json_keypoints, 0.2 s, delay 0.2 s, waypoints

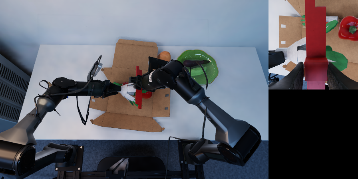R 251 -40 255, 19 36 -91, -3 -93 -37, 30. L 251 60 212, 15 -86 -49, -7 48 -87, 24. Camera -2 -2 863, 36 -2 -93, -1 -100 2
{"right": {"points": [227.9, -82.8, 364.9, 251.9, -16.5, 264.6, 250.4, -62.6, 246.1]}, "left": {"points": [233.7, 163.3, 270.8, 249.8, 70.6, 193.2, 253.1, 49.4, 231.8]}}

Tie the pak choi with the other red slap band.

{"right": {"points": [229.7, -77.4, 349.8, 253.3, -24.0, 244.4, 252.8, -42.5, 236.8]}, "left": {"points": [233.4, 163.0, 270.2, 250.5, 64.3, 203.3, 252.1, 54.7, 220.8]}}
